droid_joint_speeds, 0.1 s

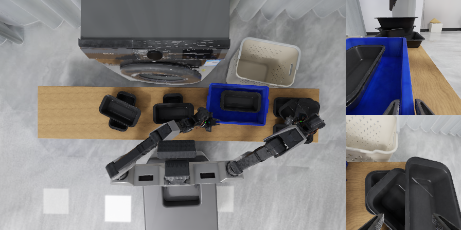R joints -63 105 -57 -3 21 -39, 238 -678 512, 30 -42 -85, -23 -90 37, 51. L joints -61 158 -116 -12 -20 39, 227 -269 388, -9 -86 -49, -99 11 -1, 13. Camera 298 -15 1600, -1 2 -100, -4 -100 -2

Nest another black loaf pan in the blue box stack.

[-0.03, 0.10, -0.26, 0.23, -0.05, 0.24, 0.41, 0.00, 0.00, 0.00, 0.00, 0.00, 0.00, 1.00]
